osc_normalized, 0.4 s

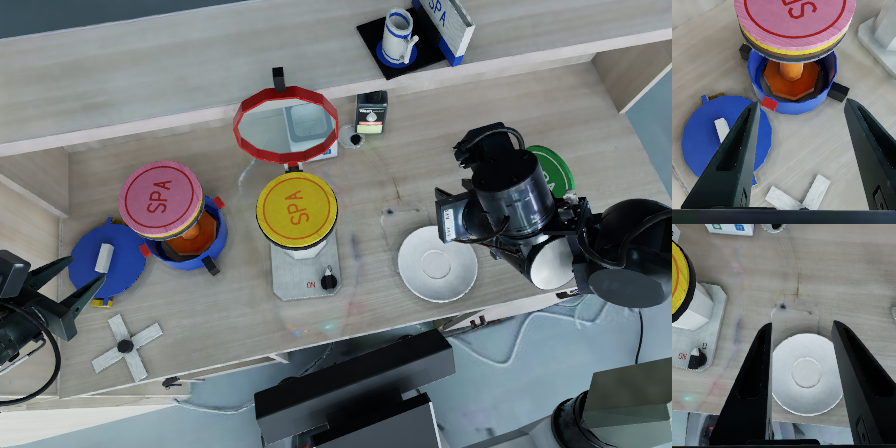R 321 -222 285, 75 -1 -66, -3 -100 -2, 34. L 392 278 222, 62 -61 -50, -71 -70 -1, 50. Camera 140 0 792, 34 -12 -93, -32 -95 0

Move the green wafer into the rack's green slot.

[-0.237, -0.277, -0.074, 0.036, 0.140, 0.064, 0.36, 0.000, 0.000, 0.000, 0.000, 0.000, 0.000, 0.02]
